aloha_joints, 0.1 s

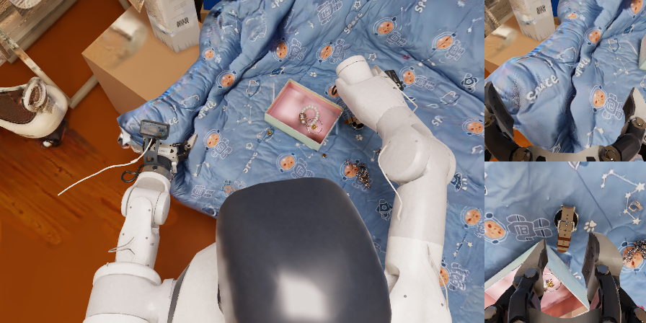R joints 7 -80 -65 -45 133 57 -9, 584 -296 92, 13 -32 -94, -93 -37 0, 40. L joints 111 -80 -89 -121 78 -2 -27, 459 247 195, 95 -13 -28, -13 -99 0, 126. Camera -5 43 1239, 34 1 -94, 4 -100 0
[1.942, -1.389, -1.560, -2.120, 1.360, -0.039, -0.475, 1.00, 0.119, -1.394, -1.127, -0.794, 2.313, 0.998, -0.163, 0.32]

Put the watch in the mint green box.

[1.942, -1.389, -1.560, -2.120, 1.360, -0.039, -0.475, 1.00, 0.065, -1.405, -1.130, -0.742, 2.282, 0.983, -0.131, 0.31]
